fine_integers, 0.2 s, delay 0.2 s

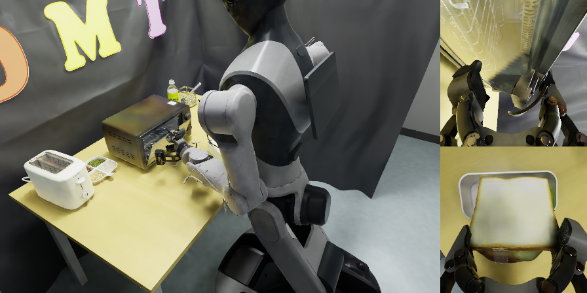R 252 -209 85, 35 48 -80, 89 -43 13, 108. L 441 -7 136, 92 -38 -2, 2 -1 100, 71. Camera -331 814 872, 43 -69 -58, -85 -52 0
25240,-20855,8485,-23333,-15329,-8666,10777,44145,-744,13598,13902,9304,9089,7117

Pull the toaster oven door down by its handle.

25227,-20836,8493,-23318,-15326,-8675,10108,40345,-587,11156,15589,11372,7356,7146
